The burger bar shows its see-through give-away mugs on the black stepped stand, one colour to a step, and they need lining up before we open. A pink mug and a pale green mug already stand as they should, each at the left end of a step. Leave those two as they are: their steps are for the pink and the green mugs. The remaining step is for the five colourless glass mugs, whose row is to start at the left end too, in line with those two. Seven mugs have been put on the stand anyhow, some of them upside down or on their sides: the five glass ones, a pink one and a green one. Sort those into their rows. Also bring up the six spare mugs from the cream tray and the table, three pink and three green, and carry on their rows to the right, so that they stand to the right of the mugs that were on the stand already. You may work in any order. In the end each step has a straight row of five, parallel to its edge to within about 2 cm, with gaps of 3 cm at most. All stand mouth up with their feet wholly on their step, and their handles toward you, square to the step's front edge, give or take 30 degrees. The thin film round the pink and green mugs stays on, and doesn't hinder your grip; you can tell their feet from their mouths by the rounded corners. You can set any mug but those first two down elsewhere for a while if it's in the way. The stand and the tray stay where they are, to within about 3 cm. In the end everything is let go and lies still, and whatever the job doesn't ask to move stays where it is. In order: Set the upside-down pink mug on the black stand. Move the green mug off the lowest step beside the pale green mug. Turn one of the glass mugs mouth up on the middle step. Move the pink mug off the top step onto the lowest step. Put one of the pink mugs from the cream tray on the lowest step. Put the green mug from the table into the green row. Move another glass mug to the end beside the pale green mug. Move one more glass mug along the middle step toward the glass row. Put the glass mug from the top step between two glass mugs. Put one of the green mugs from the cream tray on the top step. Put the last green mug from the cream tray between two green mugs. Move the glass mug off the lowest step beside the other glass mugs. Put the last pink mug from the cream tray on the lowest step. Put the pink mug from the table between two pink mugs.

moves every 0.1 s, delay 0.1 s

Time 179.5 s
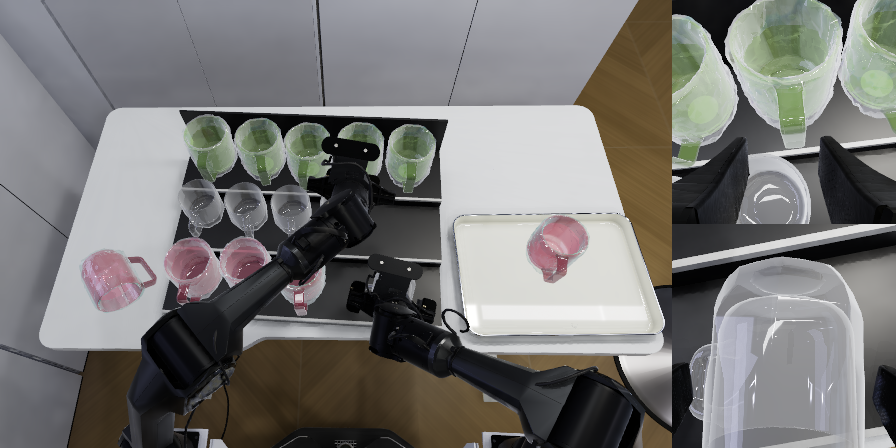C563 R517708319511587549597502474099 L503676360504570571597515480039

R502503502500501500460 L489479474508519517500
R502501502500501500460 L487479473508519516500
R501500501500501500460 L485480472508519516500
R501500501500500500460 L484481470509519517500
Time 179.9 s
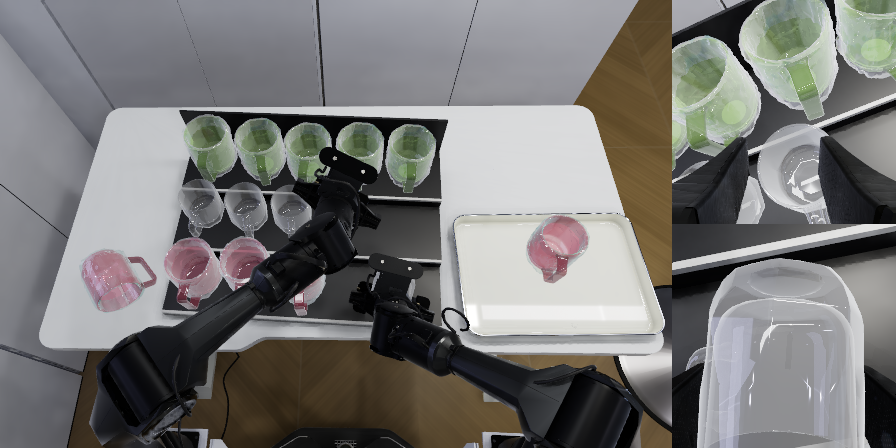C563 R518708319511587549596503474076 L498671352506565575588532465039

R501500501500500500460 L483482469509519517500
R501494501 L483484470509518517500
R501488501 L482485472509517517500
R501477501 L483487474509517517500
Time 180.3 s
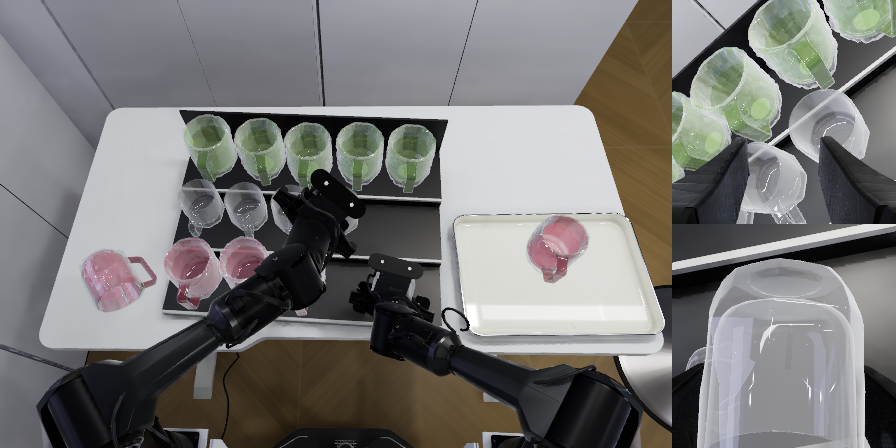C563 R518708319511587548597503474076 L489665341510559580569554452039

R500466501 L484488475509517518500
R500460501 L485488477510517518500
R499459501502501502490 L486488478510517518500
R500470501 L486487479510517518500
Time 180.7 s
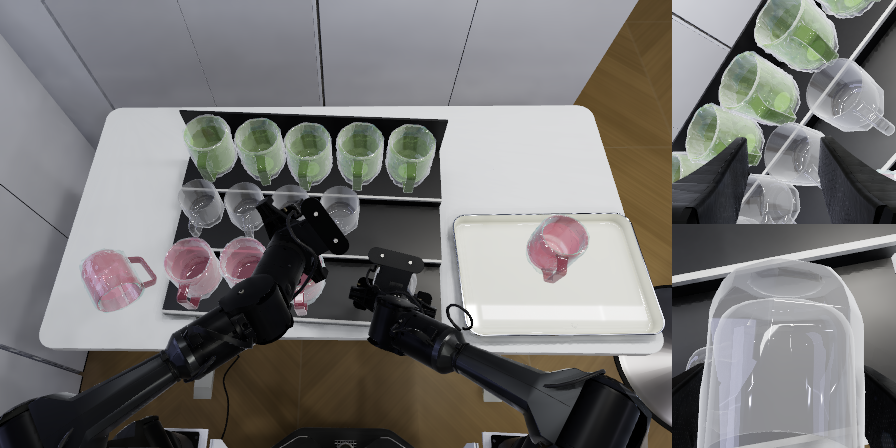C563 R518701319512587547596501474076 L481660334514552584547571448039

R500480501 L485485479510517518500
R499485501 L486484480509515517500
R498486501502500502490 L488485483508512514500
R498486501502500503490 L490488487506510512500
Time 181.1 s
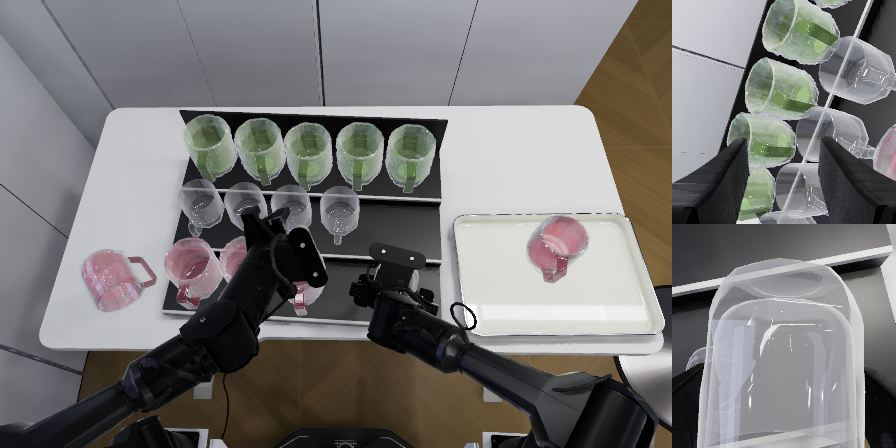C563 R518699319513587547596500473076 L476655328520546586525583450039

R498487501502500503490 L491492490505507509500
R498489501 L492494492503505508500
R499493501 L494497493502504506500
R500497501 L494497493502504505500
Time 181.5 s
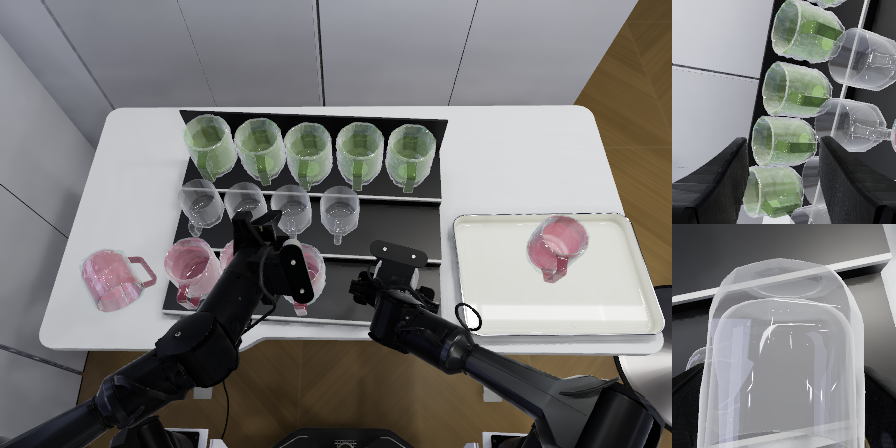C563 R518696320511587548596503473076 L473651326522543588515587453039

L495498493501503504500
L495498493501503504500
L495498494501503504500
L496500495500502503500
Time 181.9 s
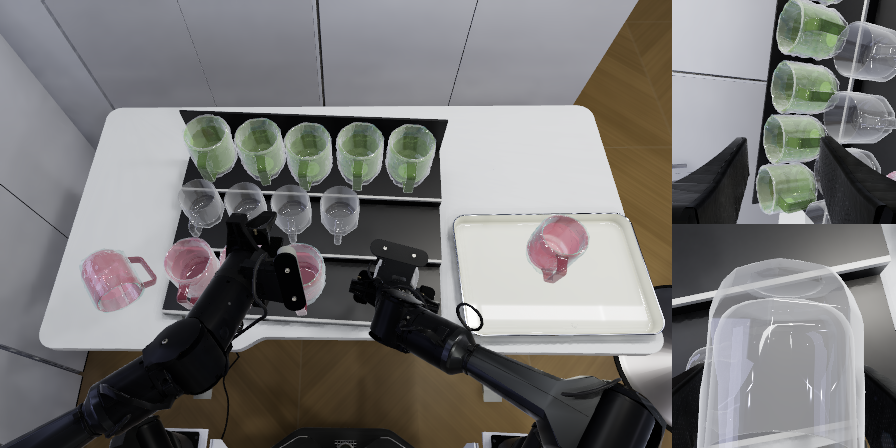C563 R518696320511587548596503473076 L471649324523541588509589456039

L498502497
L499503498
L499503498
L499503498
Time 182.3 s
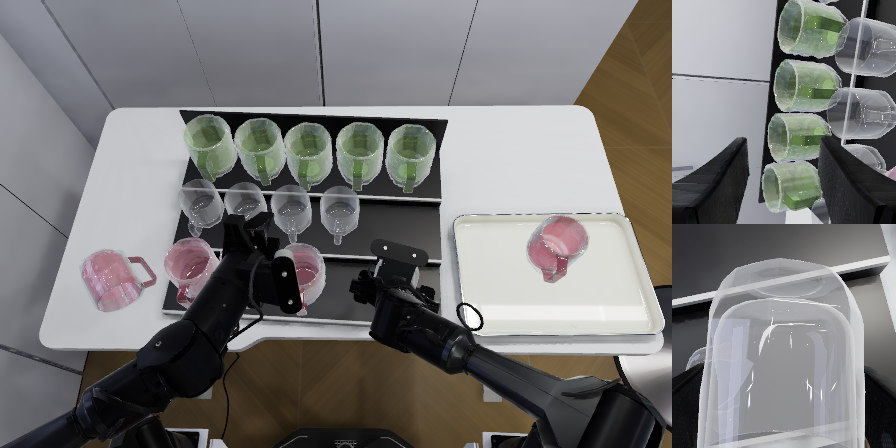C563 R518696320511587548596503473076 L470648324523541588506590457039

L499503498
L500503499
L500502499
hold
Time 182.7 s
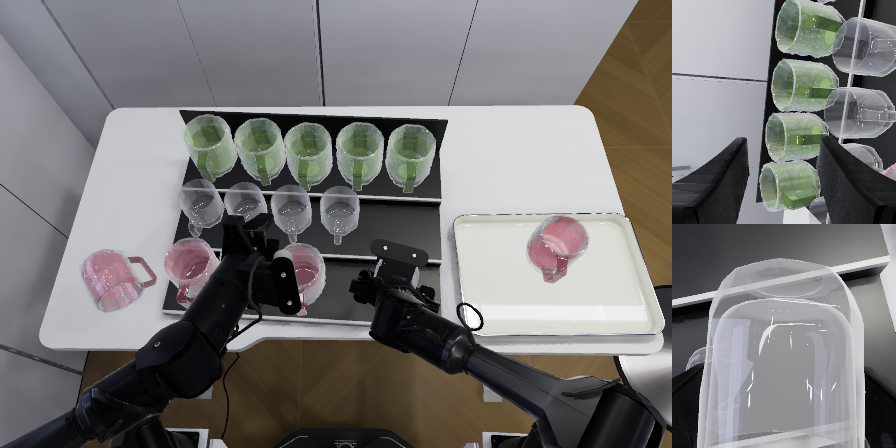C563 R518696320511587548596503473076 L470649323523542588506590456039

hold
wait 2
R498493500497499501490 L502502497501502502493
R497486501495499503490 L505504494502503504493
R490476503490498508490 L509507488505506509500
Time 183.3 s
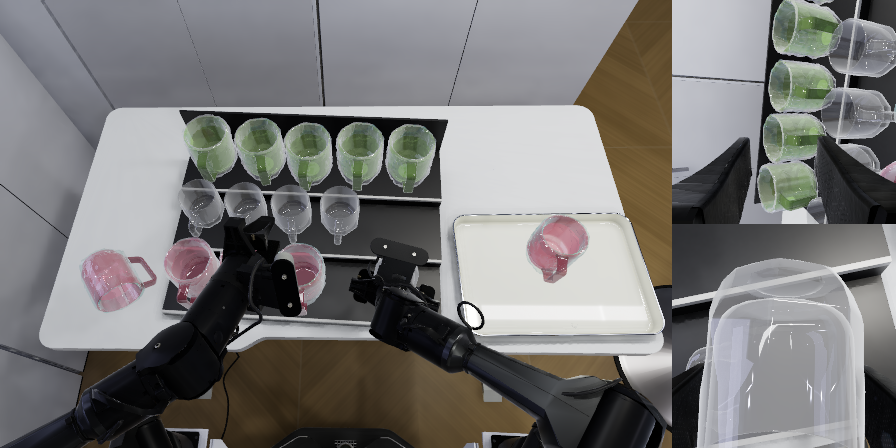C563 R517694320509588547596504474076 L471650322524542587504589455033

R485470505486496512490 L511507485507509513500
R480469506486493516490 L511506485509510513500
R478471507487491518490 L510506486510510512500
R478478507489489519490 L509505489510508511500
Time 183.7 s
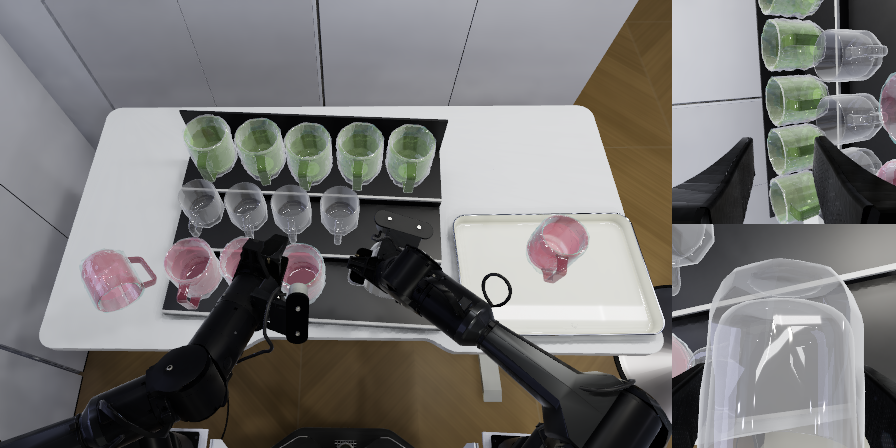C563 R513682323492594534596517476076 L474653316529539587486592463033

R478482506490489520490 L508504491509507509500
R479486507493489521490 L506502494507506506500
R478486507494489522490 L505502495506505505500
R478485510498490523490 L506501496506504504500
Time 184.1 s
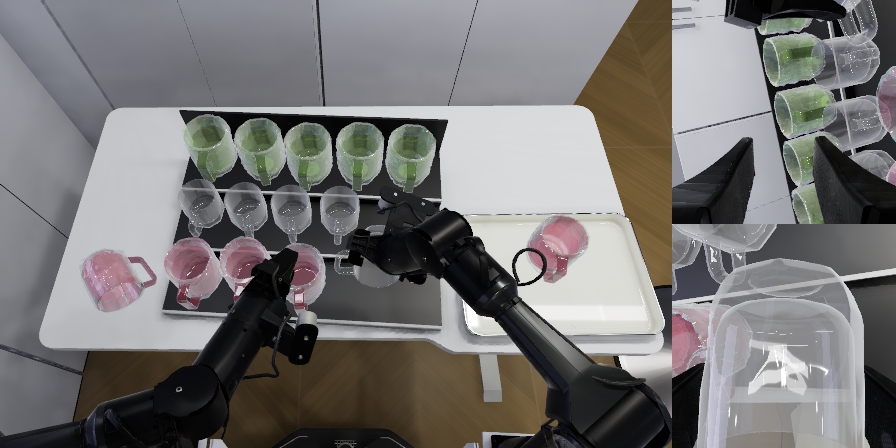C563 R509677325471593524593533483076 L476655314533535588476593472033

R477482513501491525490 L507501497505504503500
R477482515504493523490 L505501500504503502500
R480484514505496520490 L505501502503502501500
R483488512504498516490 L505500502503502500500
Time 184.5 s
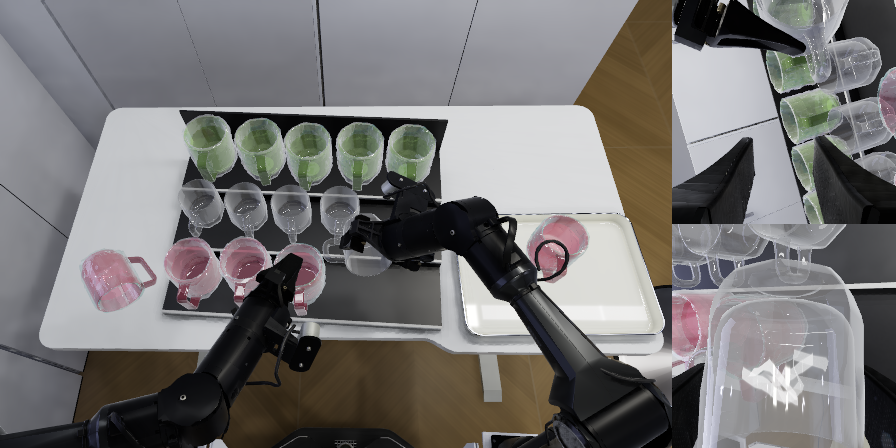C563 R503670328445581521582557494076 L478656313535533588471593477033

R486492510503499512490 L505500503
R489493510503500510490 L505500503
R490494509503500509490 L504501504
R490495509503501509490 L504501504
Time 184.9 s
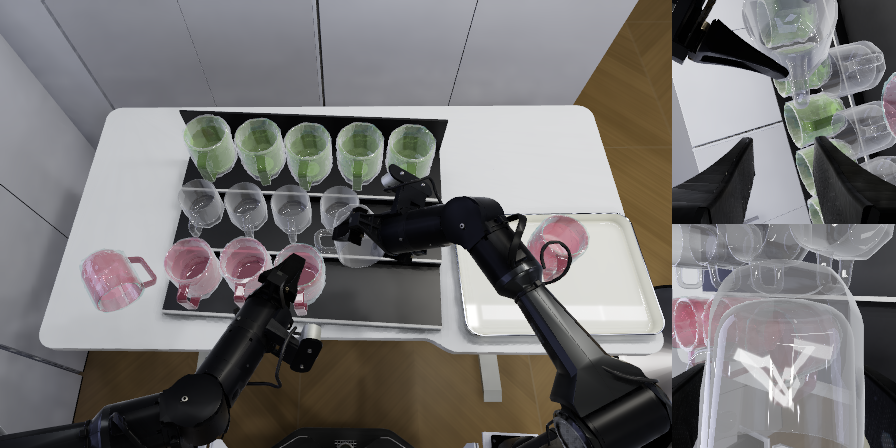C563 R501668330438575522577564497076 L478656313536531588471593479033

R490495509503501509490 L504502505
R490494509503501509490 L505502505
R492496508502501506490 L504502504
R494498507501502504490 L504502503
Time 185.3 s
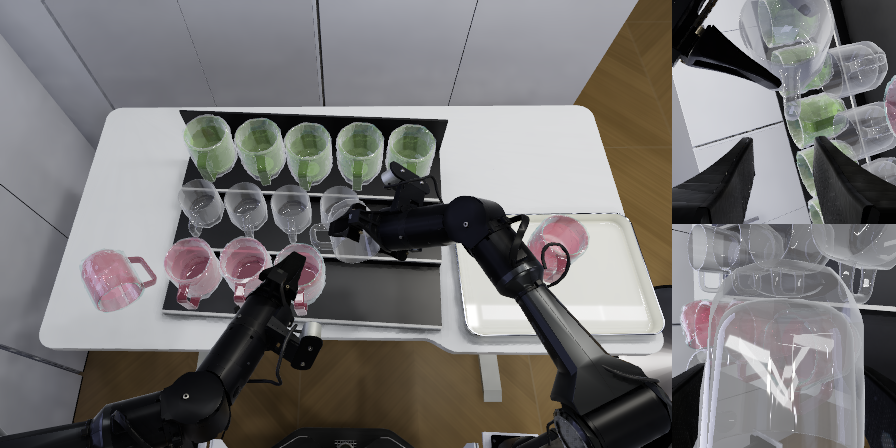C563 R498666331432569524571570501076 L479656314537531588471593479033

R496500506500502503490 L504501503
R496500505500502503490 L503502503
R496500505500502503490 L503501502
R496500505500502503490 L503501502
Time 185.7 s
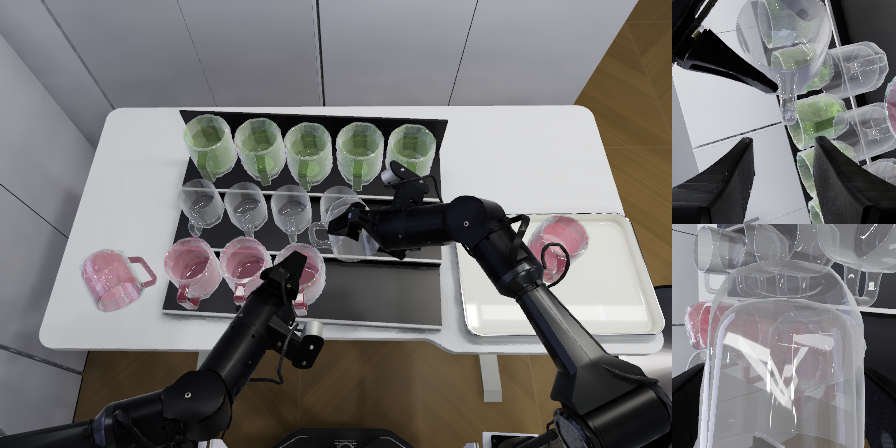C563 R498665331432569525571570501076 L479656314537531588471593479033

R497500504 L502501501
R498501502
hold
hold
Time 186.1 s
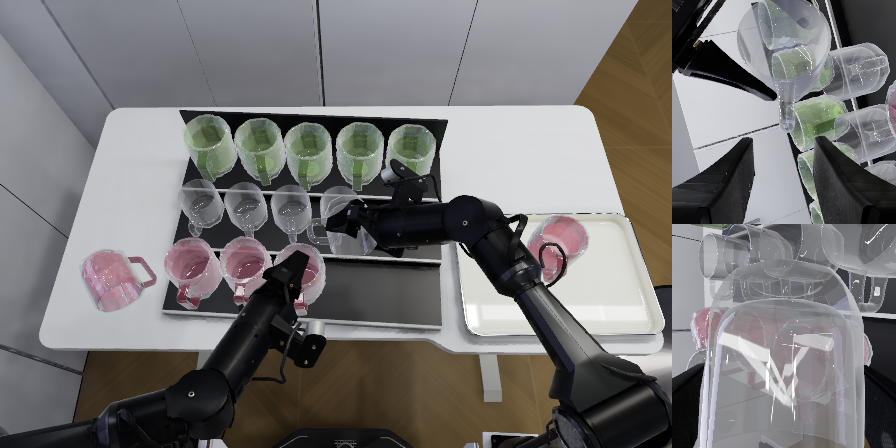C563 R498666332431567526570572499076 L480657314537531588471593479033

hold
hold
L504503508
L508506516
L510506518500501501500
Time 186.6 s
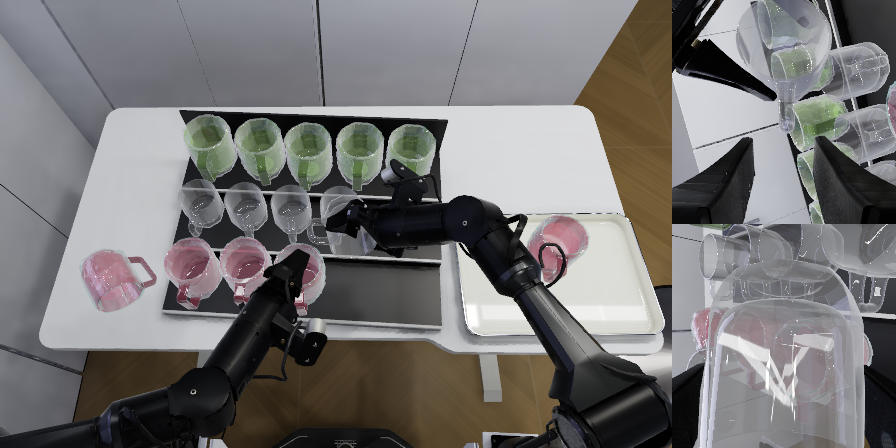C563 R498666332431567526569572499076 L480658316536531588471593479033

L510504517
L509501514
L508499512
L507497510
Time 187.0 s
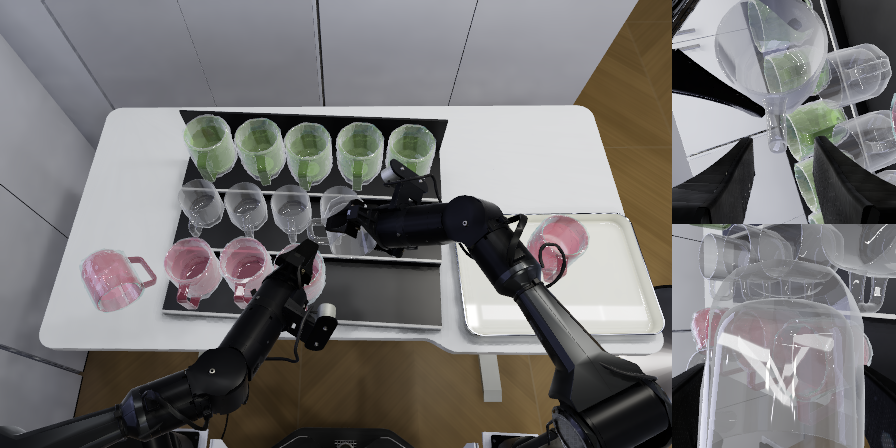C563 R498666332431567526569572499076 L483661322536533587468592479033

L506497509
L505496507
L505496507
L504496506
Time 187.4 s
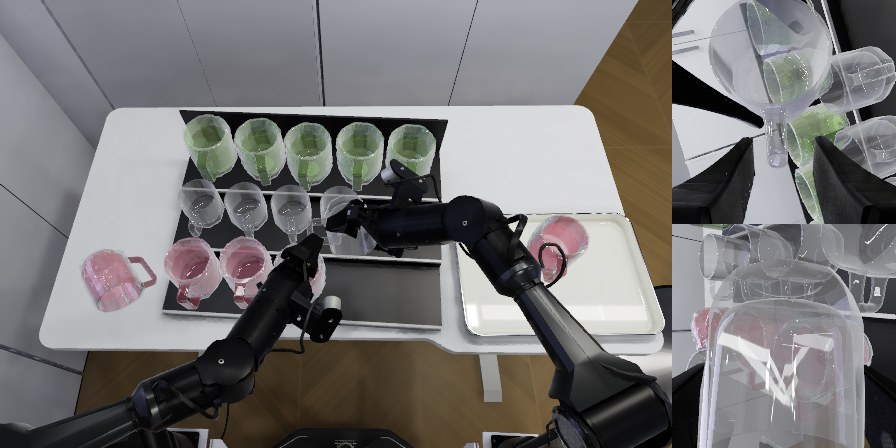C563 R498666332431567526569572499076 L484662324536533587468592479033

L504495506
L504495506
L504495506
L503495504501500498468
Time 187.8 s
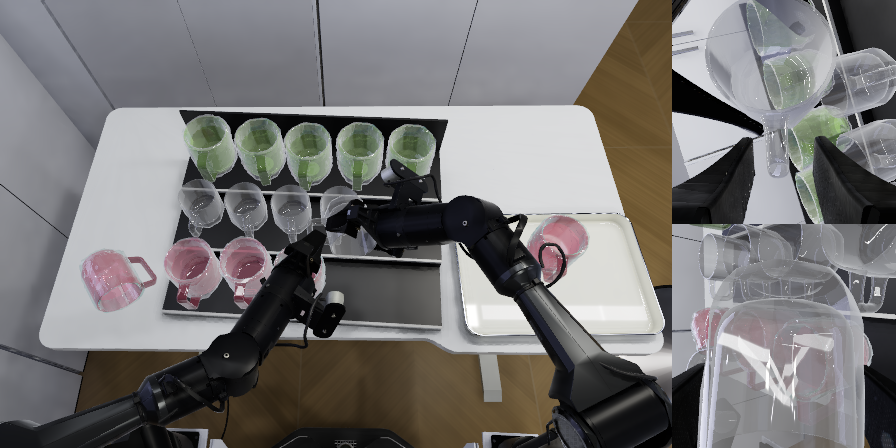C563 R498666332431567526569572499076 L485663326536533587468592479033

L502495503501500498468
L501494502501500498483
L501496501501500499488
L501496500501500499488
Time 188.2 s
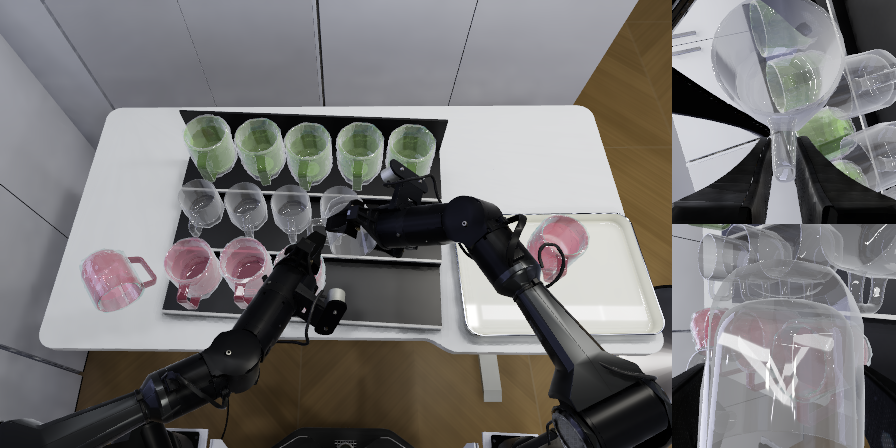C563 R497666333431567526570572499076 L486663327537532587469593479013

L501496500501500499488
L500496500
L500496500
L501497500
L500497500
L500497500
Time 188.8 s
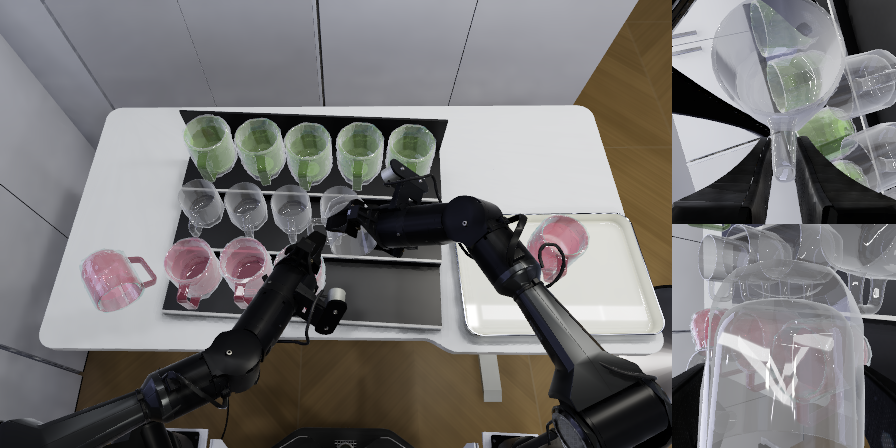C563 R498666333431567526570572500076 L486662327537532587469593479013

L500498500
L500498500
L500498500
L500498500
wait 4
R500500500500500500524
R500500500500500500524
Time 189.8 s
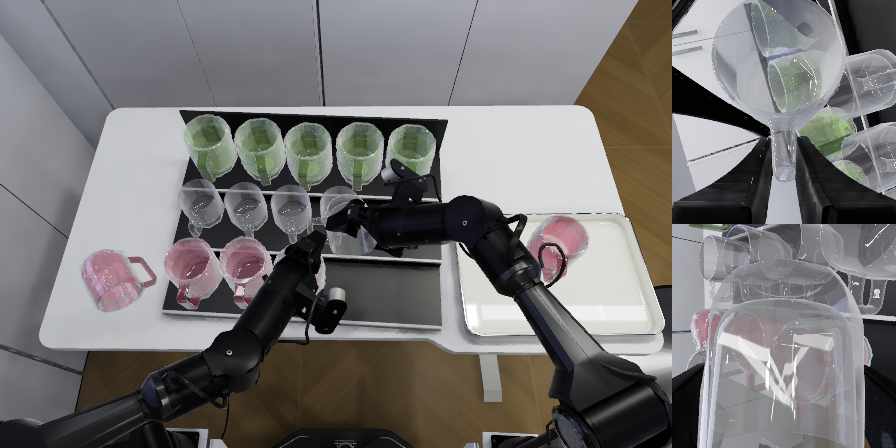C563 R498666333431567526569572499078 L486662327537531587469593480013

R500500500500500500520
R501503500
R501504500
R501504500
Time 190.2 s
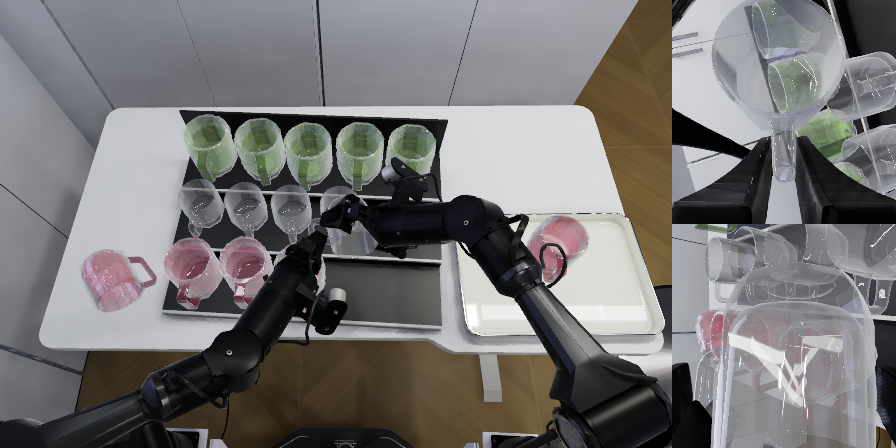C563 R497665333430566527569573499099 L486662327538531587469593480013

R501503500
R501503500
R501503500
R506499498
R510495497
R521486493
R530479491
R531477491
R534484496502501497500 L500499497498498498490
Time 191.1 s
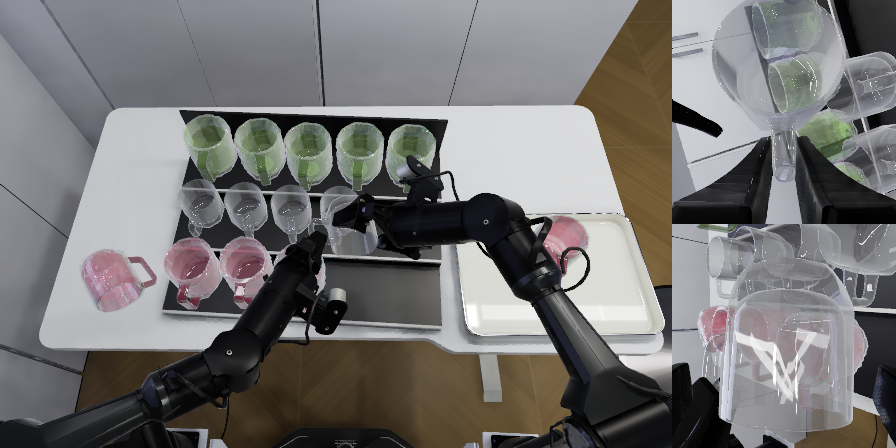C563 R504660330430567526569573499099 L486662327538531587469593480013

R538491501504503495500 L500500494497497496490
R543498505505505494500 L502503494493493491490
R545503505506505493500 L505506495490489486490
R545508504505506493500 L508508497488486483490
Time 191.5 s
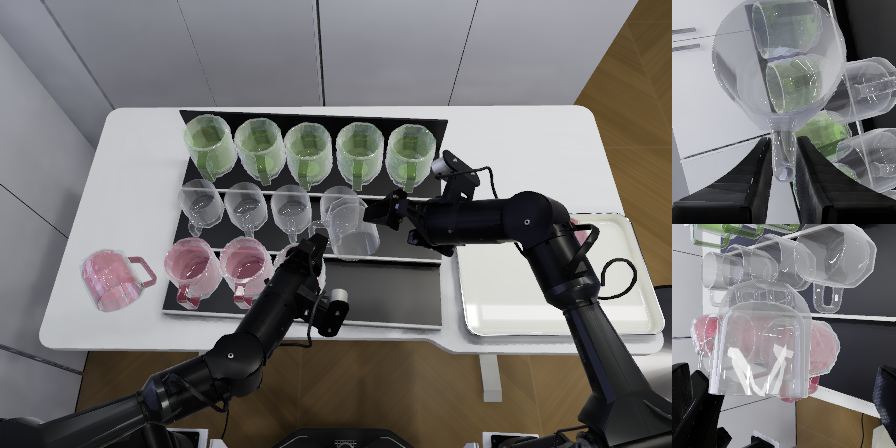C563 R516656331434568532572570499099 L487662325536533587476594475013

R545509503505506492500 L510511499486485482490
R544510502505506491500 L510513500486485482490
R544511500504506491500 L511513501487484483490
R545512499504506490460 L511513502487484483490
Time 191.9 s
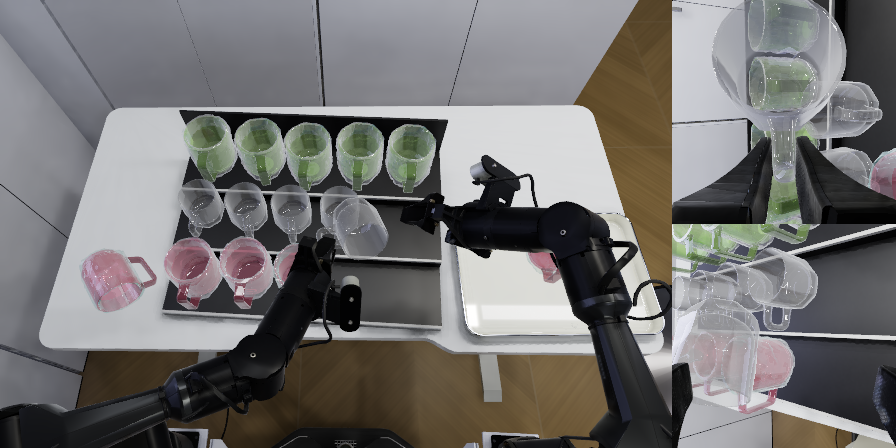C563 R532659331444572541578562498099 L492665324528540587502591458013

R545513498504507489460 L512512503488484483490
R544514497504507487466 L513511505488484483490
R544514498504508486486 L514511506488484484490
R545516499504509483495 L516511508487484484490
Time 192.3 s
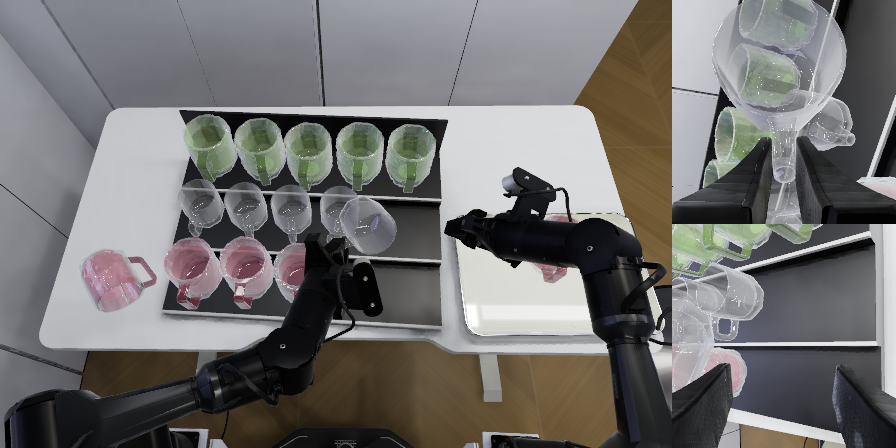C563 R544663330455576546584553495053 L496667325521546586524583450013

R545517500503511481500 L518512510487484484490
R545519499503511479500 L521514514487485484490
R545519499502512478500 L523517517488485484490
R545519498502511478500 L525522519488484484490
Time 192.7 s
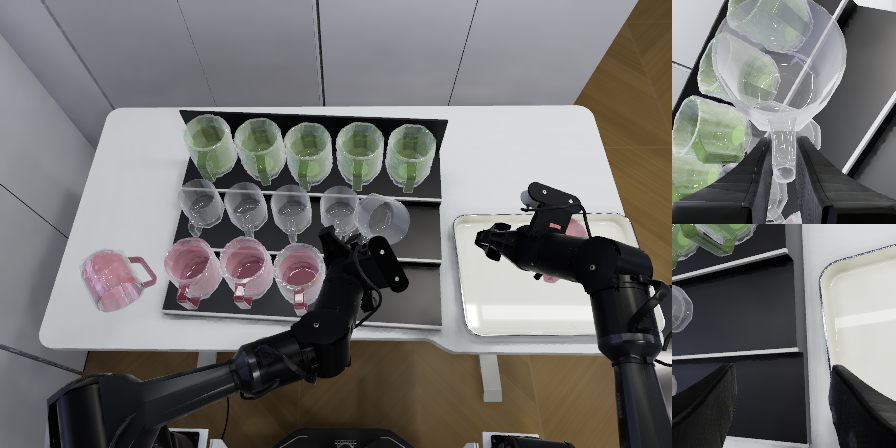C563 R558669328477583551593534487051 L504670328516555582547569445013

R545518498502509478500 L526526519488484484490
R543518497503506480500 L523527518488484485490
R542518496503505483500 L519527517488484485490
R540517495503503487500 L512524515488483485490
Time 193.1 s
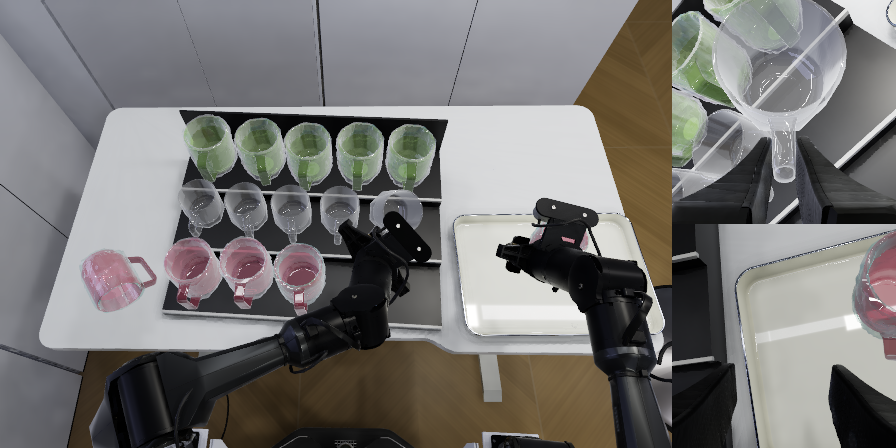C563 R573677326502585553597510479051 L515679334511565575569549448013

R539517494502502489500 L507522514488483485490
R534515494502501492500 L503519512488483485490
R529513495502501494500 L501516511488483485490
R523510496503501496500 L499514509487483485490
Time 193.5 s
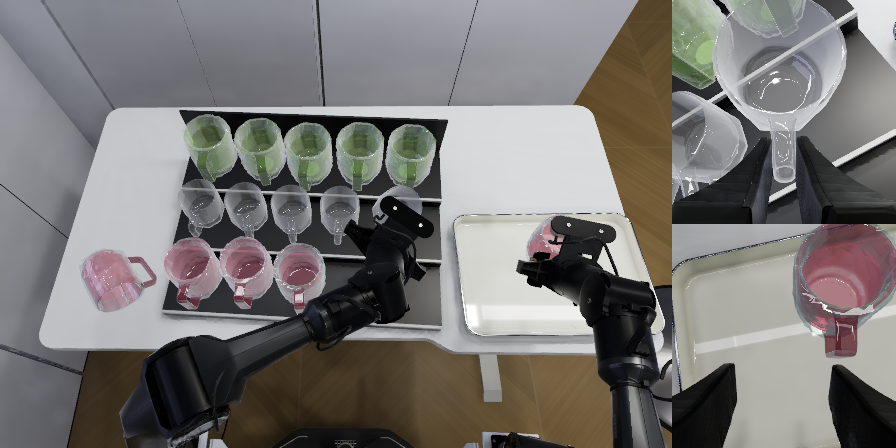C563 R583683323511584552597501478051 L518684337508572569584533456013

R518508497503501497500 L498513507487483485490
R514507498503501498500 L498513506488484486490
R513506499 L499513505488485486490
R511505499 L500513504491489489490
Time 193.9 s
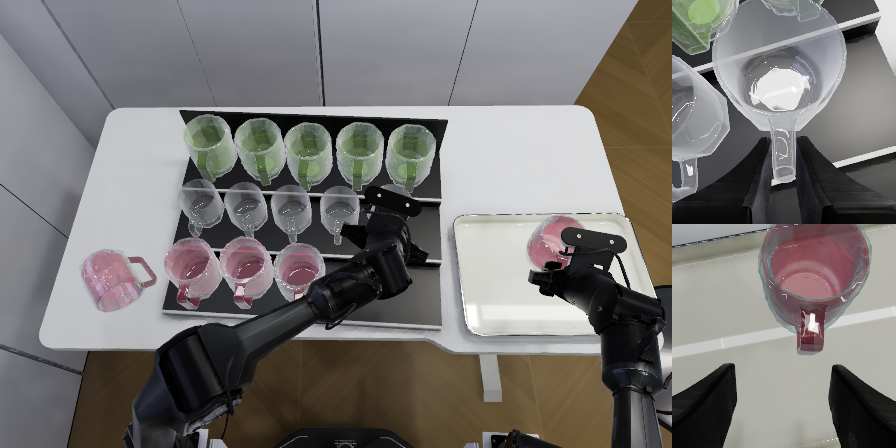C563 R589686321514584553597498478051 L518687340507580560595513471013

R509504500 L500512503493492491490
R509504501502502499500 L501511502496495495490
R509505501 L502510502498497496490
R508506502 L502510502
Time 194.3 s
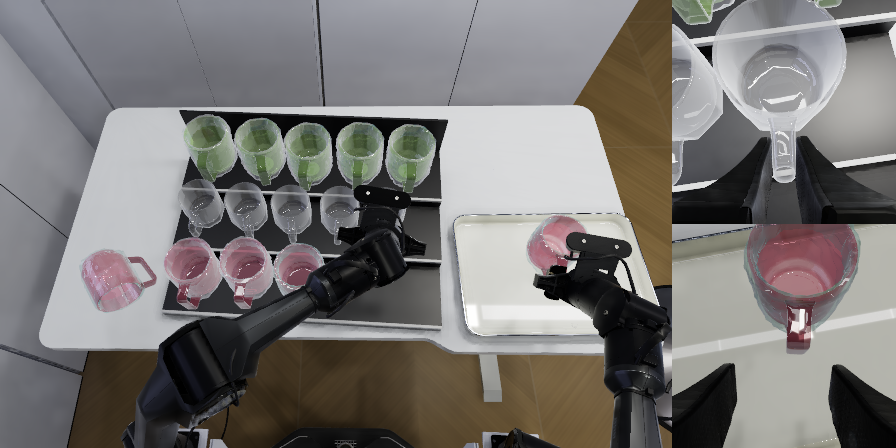C563 R591688320515583554597497478051 L517690340508584554598504480013

R507507503 L502511502
R505506503 L502510501
R504504502 L502508501
R504503502 L501506501
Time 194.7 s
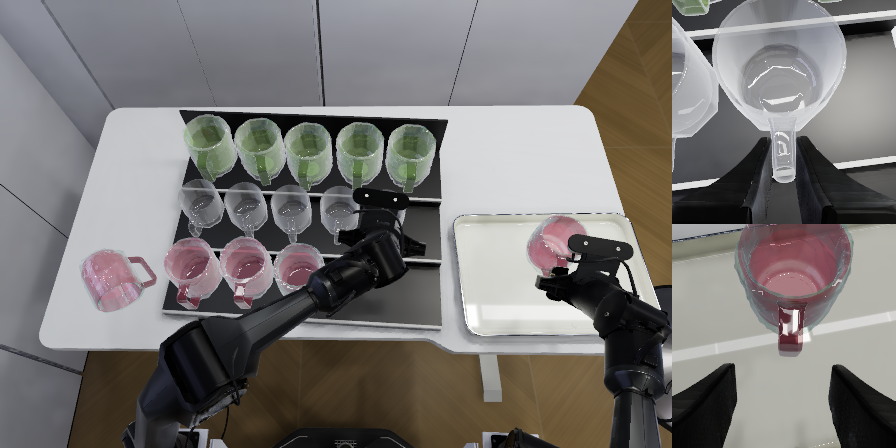C563 R592689320515582555597497478051 L518692341508584554598502481013

R503503502 L501505501
R503503502 L501505501
R503503502 L501504501
R502503501 L501503501
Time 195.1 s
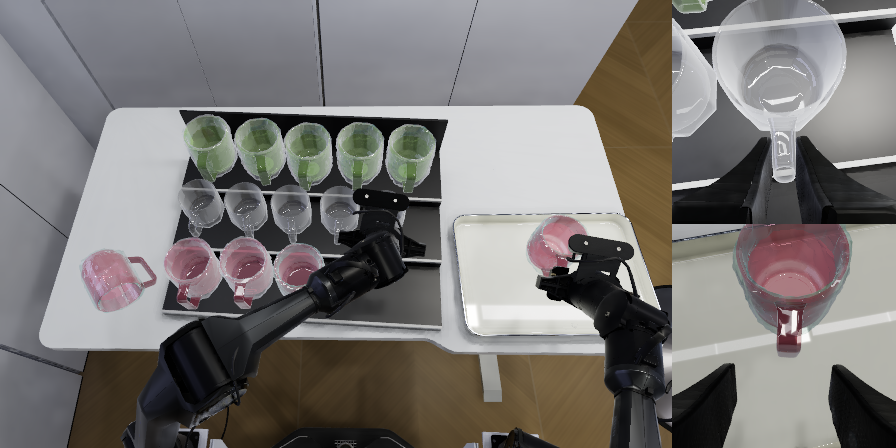C563 R593689321516582555597497477051 L518692341509584554598502481013

R501502500 L500502501
L500502501
L499502500
L499502500
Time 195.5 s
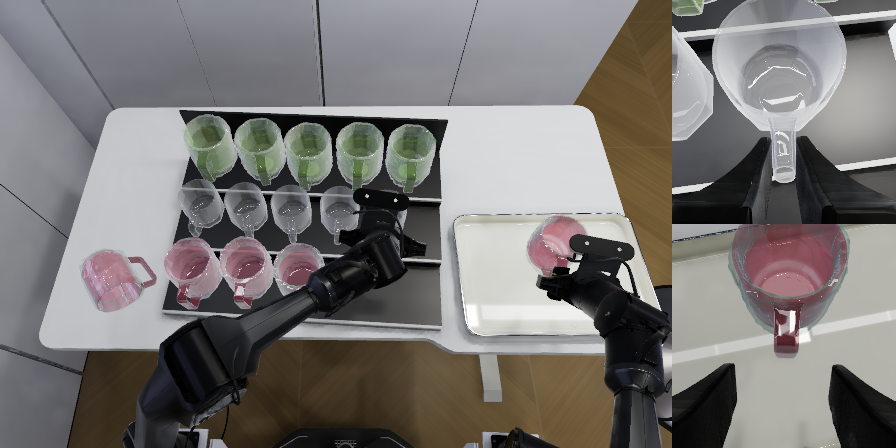C563 R593689321516582555597497476051 L518693341510583554598501480013

L499502500
L499502499
hold
L499502500
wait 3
R502508506 L499501499499500501522
R504517512 L499501499499500501522
R505524517500501500500 L499501499499500501516
R504525519
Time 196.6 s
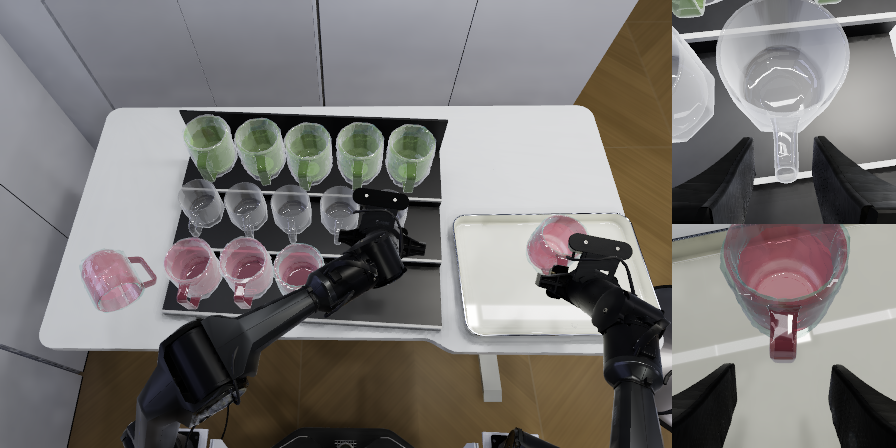C563 R594693323516582554597498475051 L518693341510583554598501480033

R503521517 L500498496
R501517515 L499495494
R500511511501499499487 L495487490
R499507508501499499487 L491479487
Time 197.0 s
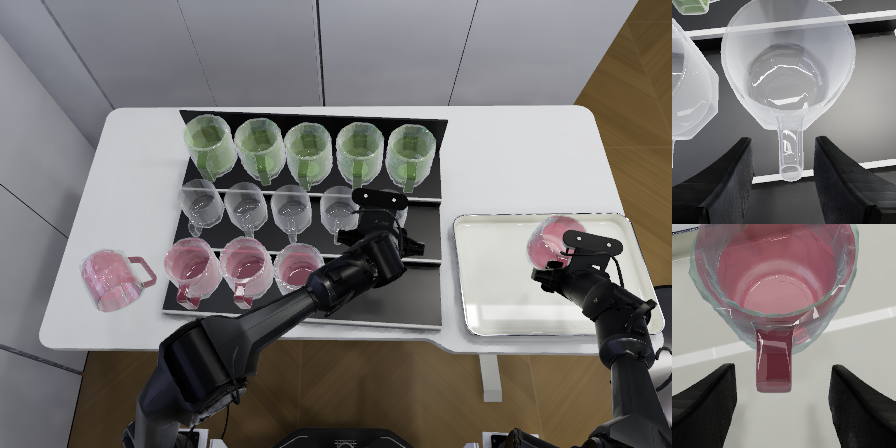C563 R596701328517583554596498474047 L517692341509584554598502481034

R498504505501499499460 L479476488
R498502503500499499462 L470478489499500501500
R498501502500499500478 L463484491498499501500
R498500501500499500483 L459487495498498501500
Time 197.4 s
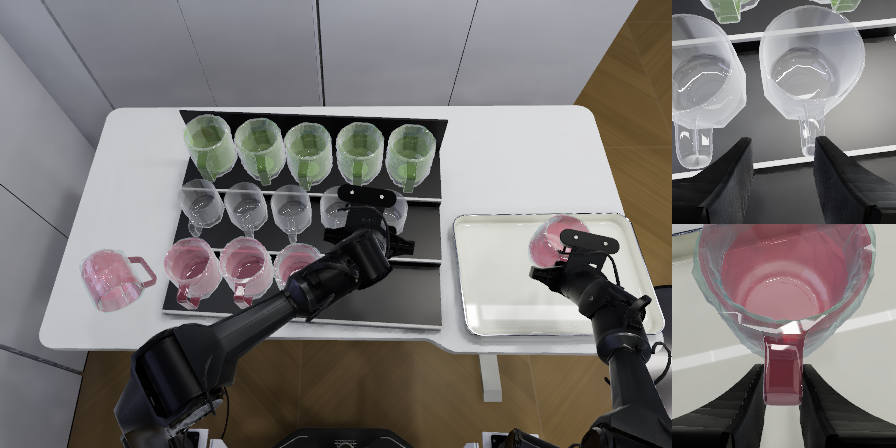C563 R596702329517582555596497473018 L509684338509583554598502481034

R497494501500499500483 L457490496498498501500
R497488500500499500483 L458492496498498501500
R498477500 L459494496498498501540
R498466500 L461495497499498500540
